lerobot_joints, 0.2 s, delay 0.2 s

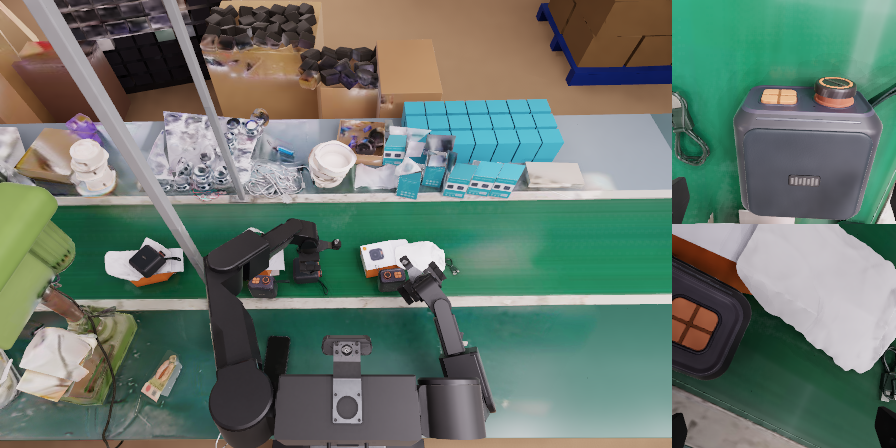R joints -12 21 10 -104 -10 22 78, 444 -232 101, 56 -1 -83, 49 -80 34, 99. L joints 75 -19 -101 56 66 -41 -63, 529 130 87, 2 5 -100, -99 -11 -2, 99. Camera -126 -1 1330, 54 3 -84, 1 -100 -3
{"right_j1.pos": -12.1, "right_j2.pos": 20.7, "right_j3.pos": 9.9, "right_j4.pos": -104.2, "right_j5.pos": -9.9, "right_j6.pos": 21.6, "right_j7.pos": 78.1, "right_grip.pos": 99, "left_j1.pos": 75.3, "left_j2.pos": -19.4, "left_j3.pos": -100.8, "left_j4.pos": 56.2, "left_j5.pos": 65.6, "left_j6.pos": -41.3, "left_j7.pos": -63.3, "left_grip.pos": 99}

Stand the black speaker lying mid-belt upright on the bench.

{"right_j1.pos": -11.8, "right_j2.pos": 20.5, "right_j3.pos": 10.1, "right_j4.pos": -104.3, "right_j5.pos": -9.4, "right_j6.pos": 21.4, "right_j7.pos": 77.9, "right_grip.pos": 99, "left_j1.pos": 71.6, "left_j2.pos": -17.5, "left_j3.pos": -102.1, "left_j4.pos": 52.2, "left_j5.pos": 61.8, "left_j6.pos": -41.3, "left_j7.pos": -59.5, "left_grip.pos": 100}
